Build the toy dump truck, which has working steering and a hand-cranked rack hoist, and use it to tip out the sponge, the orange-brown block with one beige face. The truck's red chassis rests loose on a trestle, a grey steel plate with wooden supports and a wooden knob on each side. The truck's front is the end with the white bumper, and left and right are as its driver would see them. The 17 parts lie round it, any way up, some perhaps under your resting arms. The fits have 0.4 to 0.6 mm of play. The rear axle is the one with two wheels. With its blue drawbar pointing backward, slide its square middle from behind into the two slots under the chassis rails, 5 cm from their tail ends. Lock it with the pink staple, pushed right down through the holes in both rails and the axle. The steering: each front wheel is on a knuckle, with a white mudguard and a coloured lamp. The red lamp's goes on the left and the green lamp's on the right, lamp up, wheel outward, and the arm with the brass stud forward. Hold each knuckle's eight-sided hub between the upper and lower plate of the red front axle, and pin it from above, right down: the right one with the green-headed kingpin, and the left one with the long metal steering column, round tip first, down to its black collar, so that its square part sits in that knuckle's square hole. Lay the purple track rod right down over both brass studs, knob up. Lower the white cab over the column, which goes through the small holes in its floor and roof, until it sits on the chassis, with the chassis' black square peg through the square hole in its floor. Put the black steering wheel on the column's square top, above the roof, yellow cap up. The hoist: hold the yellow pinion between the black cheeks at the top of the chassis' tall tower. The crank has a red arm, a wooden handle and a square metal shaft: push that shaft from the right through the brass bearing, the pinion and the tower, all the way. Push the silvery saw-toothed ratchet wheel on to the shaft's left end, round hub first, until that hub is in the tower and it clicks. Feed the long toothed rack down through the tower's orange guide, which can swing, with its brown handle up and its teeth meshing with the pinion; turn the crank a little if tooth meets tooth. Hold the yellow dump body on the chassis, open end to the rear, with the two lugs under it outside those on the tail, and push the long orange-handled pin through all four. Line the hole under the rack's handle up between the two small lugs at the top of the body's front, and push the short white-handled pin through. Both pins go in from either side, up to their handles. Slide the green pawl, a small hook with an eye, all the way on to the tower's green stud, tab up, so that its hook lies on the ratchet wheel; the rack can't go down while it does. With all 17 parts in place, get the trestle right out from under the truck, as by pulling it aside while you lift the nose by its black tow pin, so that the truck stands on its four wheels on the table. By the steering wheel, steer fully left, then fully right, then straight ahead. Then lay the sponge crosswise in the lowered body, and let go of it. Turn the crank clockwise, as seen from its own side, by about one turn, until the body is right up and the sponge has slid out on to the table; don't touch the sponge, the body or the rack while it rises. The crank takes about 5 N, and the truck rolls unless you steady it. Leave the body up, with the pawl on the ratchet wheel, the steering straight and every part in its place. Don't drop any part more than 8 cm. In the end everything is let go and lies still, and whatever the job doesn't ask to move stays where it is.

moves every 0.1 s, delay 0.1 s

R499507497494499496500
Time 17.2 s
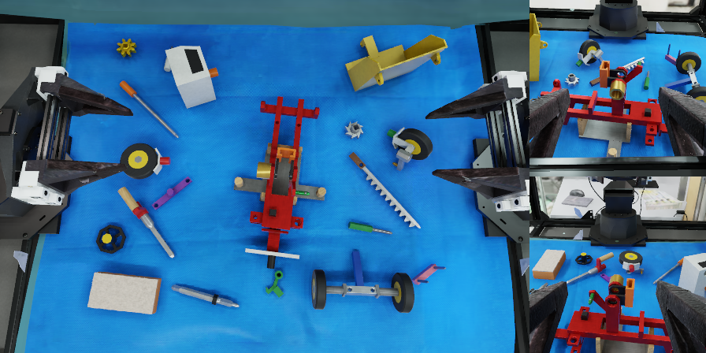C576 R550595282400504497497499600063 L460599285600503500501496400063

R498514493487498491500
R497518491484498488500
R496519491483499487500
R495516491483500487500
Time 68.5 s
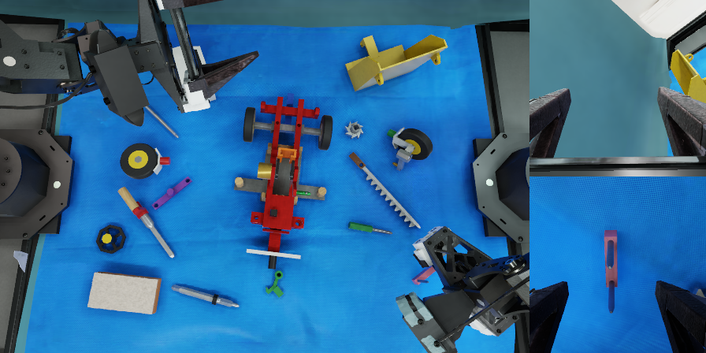C576 R573652244501600499442501582062 L496591317598494521519573434062

L499503494
L499503495
L499502496
L499500498
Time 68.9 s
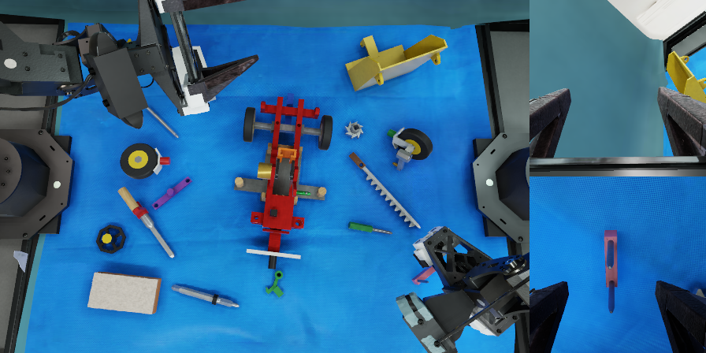C576 R573652244501600499442501582062 L496592316598494520518572433062

hold
L500499499
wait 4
R500508500501500499460
R500515500501500499460
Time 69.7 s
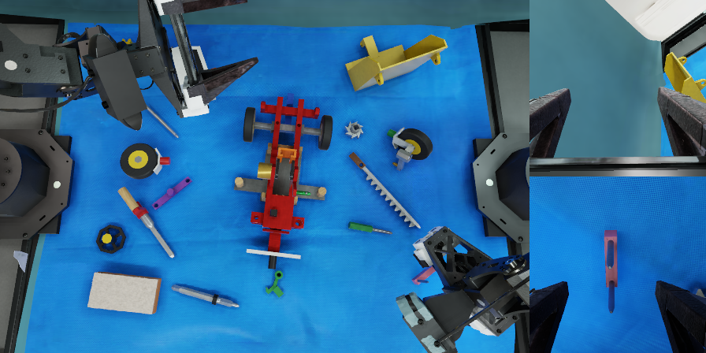C576 R572652244501600499442501582055 L496592316598494520518571432062

R500520500501500499473
R501515501501500499493
R501513501
R502513502
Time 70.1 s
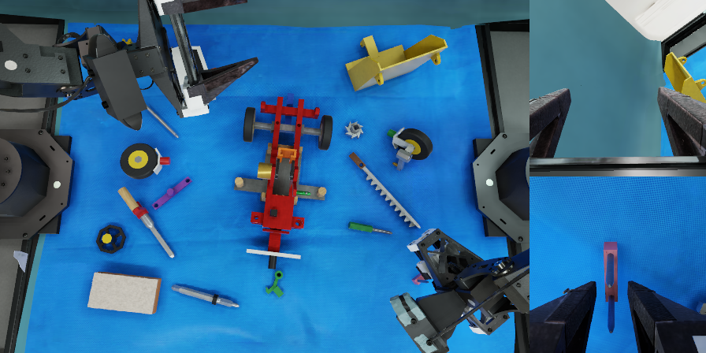C576 R572656244501600499442501581022 L496592316598494520518571432062

R502513502
R502512501
R502511501
R502511502
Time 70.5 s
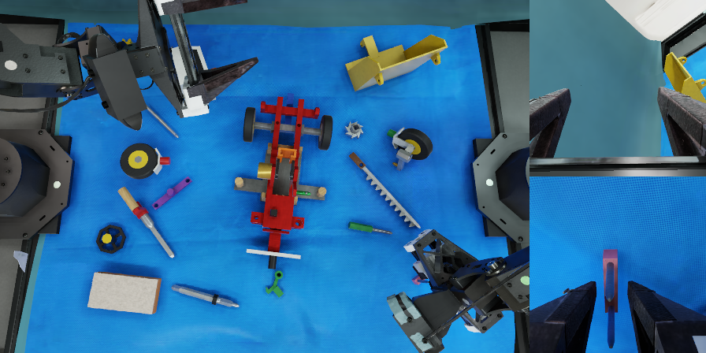C576 R572660244501600499442501581022 L496592316598494520518571432062

R502512502
R502509502
R502506502
R502504502
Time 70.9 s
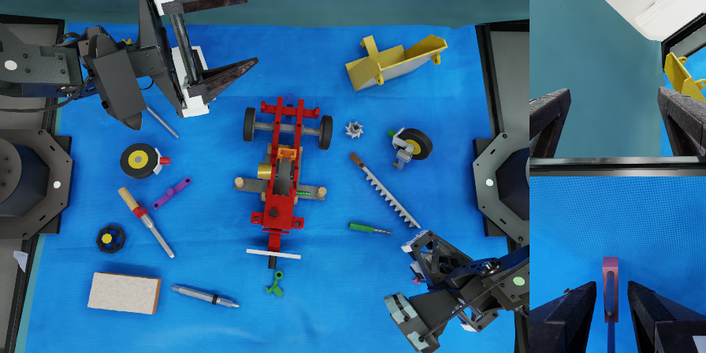C576 R572662244501600499442501581022 L496592316598494520518571432062

R502503502
R502503502
R502503502
R501501501
hold
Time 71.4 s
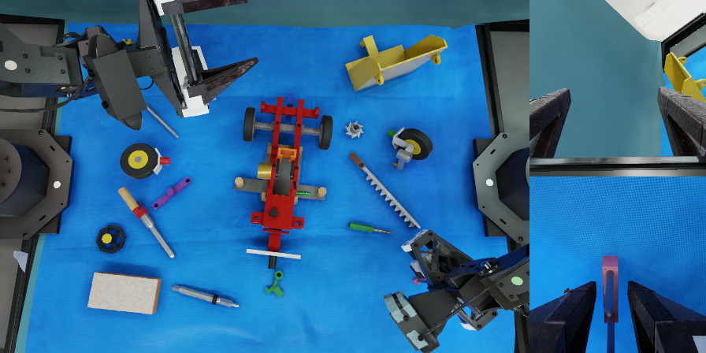C576 R572663244501600500442501581022 L496592316598494520518571432062

hold
R500500500500500500478
R500500500500500500478
R500500500500500500491
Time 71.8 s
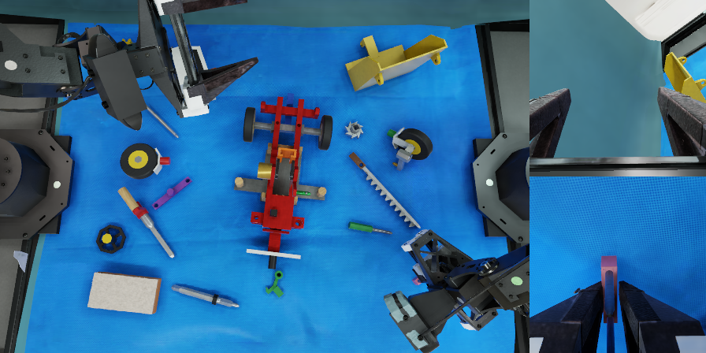C576 R572663244501600500442501581009 L496592316598494520518571432062

R500500500500500500491
R500500500500500500491
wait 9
R499489501 L504502485504503498500
R499477501499501501491 L508504470508506495500
R496470499 L511507462510508495500
R487468497495503506491 L512510460510507495500
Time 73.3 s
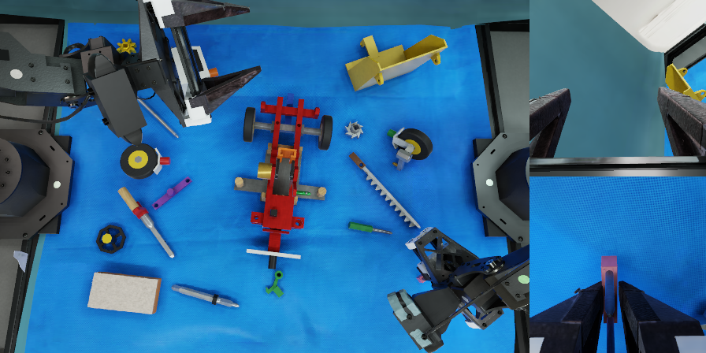C576 R574659245503600501442501581009 L498592310598489516519575436062

R481469497493506509491 L512510460511506494500
R478470498491507511491 L511510462511505494500
R476470498491508512491 L511510461511505494500
R475469498491508512491 L511511461511504493500
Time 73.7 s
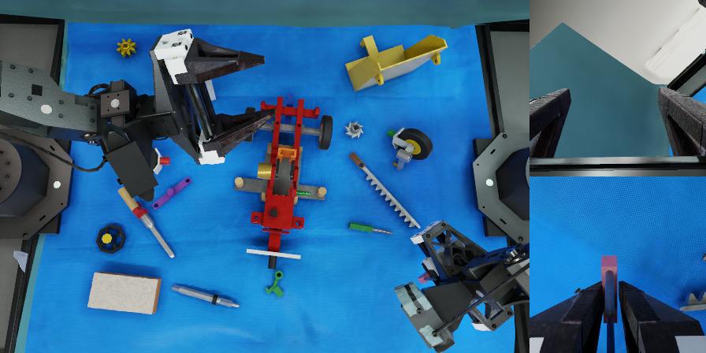C576 R570651245494600495446502584009 L502594297598480507521582446062

R476470498491508512491 L511510461511503493500
R474467499491508513491 L512508461511502492500
R473465498490508513491 L513506460511501491500
R473466498491507512491 L512504463511501491500
